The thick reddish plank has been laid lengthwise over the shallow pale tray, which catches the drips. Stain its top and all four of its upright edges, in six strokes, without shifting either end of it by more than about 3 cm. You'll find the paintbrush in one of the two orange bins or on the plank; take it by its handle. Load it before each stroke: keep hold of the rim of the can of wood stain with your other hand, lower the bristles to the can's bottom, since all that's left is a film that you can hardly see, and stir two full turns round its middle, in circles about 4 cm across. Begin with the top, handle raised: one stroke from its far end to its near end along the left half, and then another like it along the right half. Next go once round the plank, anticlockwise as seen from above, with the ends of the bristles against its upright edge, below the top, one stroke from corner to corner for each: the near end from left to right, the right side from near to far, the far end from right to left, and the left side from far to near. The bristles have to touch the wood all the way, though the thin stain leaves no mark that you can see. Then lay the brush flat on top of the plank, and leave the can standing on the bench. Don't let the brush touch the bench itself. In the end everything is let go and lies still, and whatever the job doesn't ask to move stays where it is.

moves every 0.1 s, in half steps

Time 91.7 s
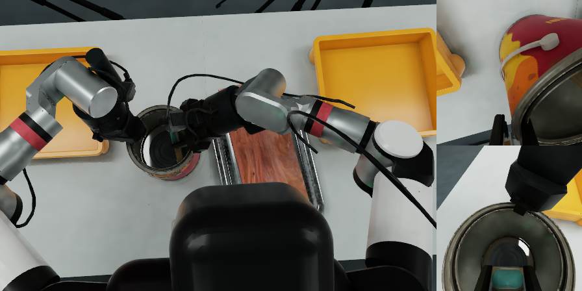C581 R473737294418553480476500597033e575676274 L447741295521598498597479489010e403666255

R500508500
R500506500
R500496500
R500490500
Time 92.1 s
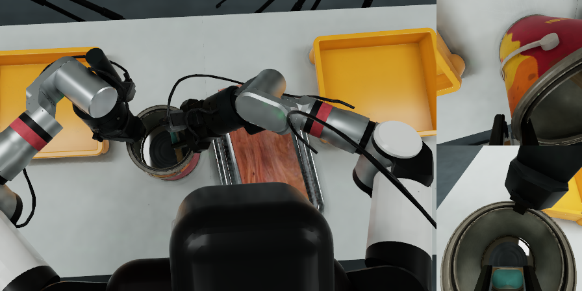C581 R473737294418553480476500597033e574677274 L447741295521598498597479489010e403666255

R495492510
R491494521502500504490
R486496523501502508490
R485498517499502510490
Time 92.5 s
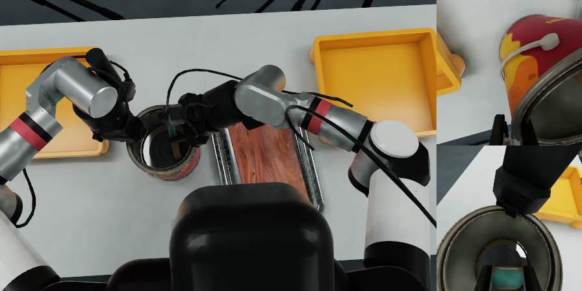C581 R471736297416551481476498597033e573677274 L447741295521598498597479489010e403666255

R486502505497500512490
R486502499495500512490
R489502489495500510490
R491502483495500510490
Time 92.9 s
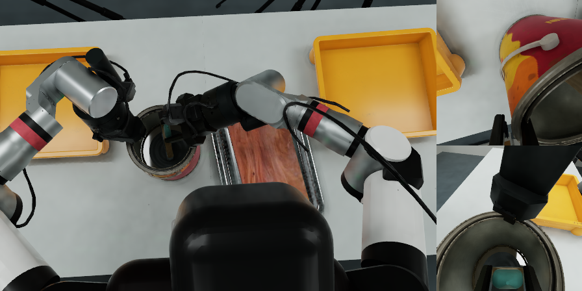C581 R469737297413544479476498597033e571680272 L447741295521598498597479489010e403666255

R496502476495500508490
R498502472496500506490
R506500472496500500490
R510500473
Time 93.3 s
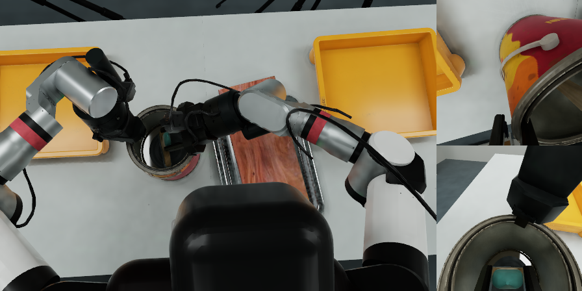C581 R469737292411541478477501597033e574682270 L447741295521598498597479489010e403666255

R513498479500500494490
R515498481501500490490
R514496493503498488490
R512496501505498488490
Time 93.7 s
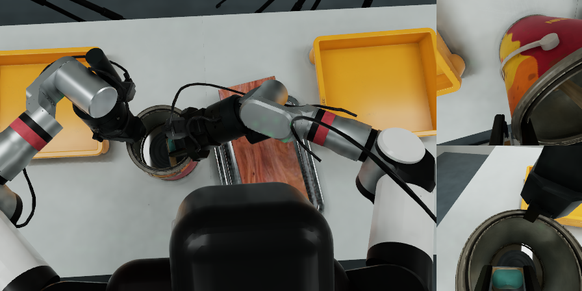C581 R472737289415548479477502597033e577679271 L447741295521598498597479489010e403666255

R509498511505498490490
R507498514505498492490
R502498524504500494490
R498500528504500494490
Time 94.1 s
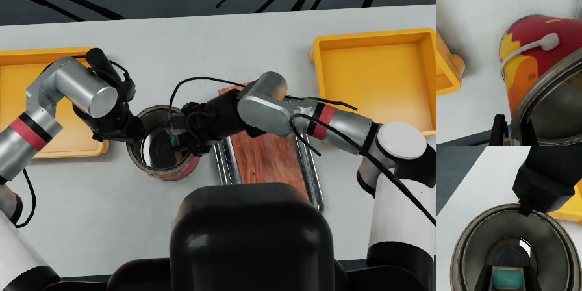C581 R473737292417553480476500597033e576677273 L447741295521598498597479489010e403666255

R492500528502500498490
R488498525502500504490
R487496521501500508490
R485498517499500510490
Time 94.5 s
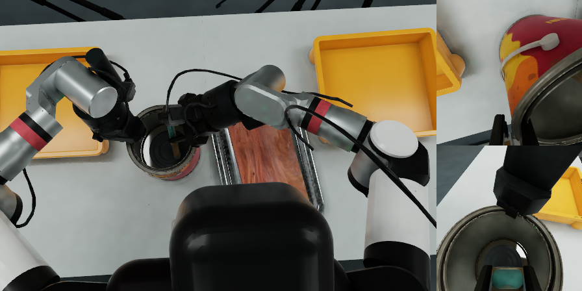C581 R471736297416550480476498597033e573677274 L447741295521598498597479489010e403666255

R486502507497500510490
R486502499495502512490
R489502489495502512490
R493504484495500510490
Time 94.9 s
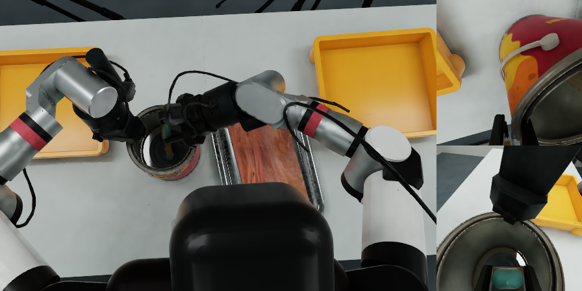C581 R469737297412544479476498597033e571681272 L447741295521598498597479489010e403666255

R498502476495500508490
R500500472496500504490
R506500472
R508500472498500498490
